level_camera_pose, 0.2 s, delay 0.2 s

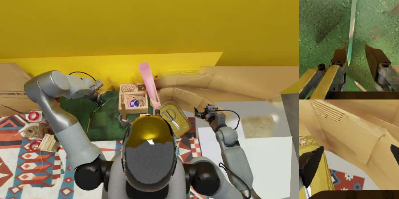R 354 1085 407, -19 60 78, 97 -1 24, 92. L -331 1183 444, 0 100 0, 73 0 -69, 26. Camera 1232, 2 92 38, 100 -2 0
R589771352481560578597499524092 L417796361500600500573500431026

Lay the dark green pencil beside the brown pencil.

L418796364500600500569500427027
